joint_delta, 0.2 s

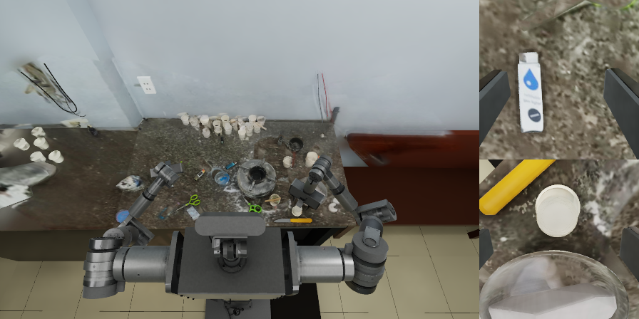R joints 146 -59 -127 -107 68 127 -88, 339 -318 122, -1 0 -100, 60 80 0, 68. L joints -108 -79 130 -114 0 106 -52, 533 356 93, 42 9 -90, 22 -98 0, 50. Camera -126 -24 1315, 52 1 -86, 0 -100 -1

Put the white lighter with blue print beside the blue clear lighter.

R500500500500500500500501 L513510483489507507485499
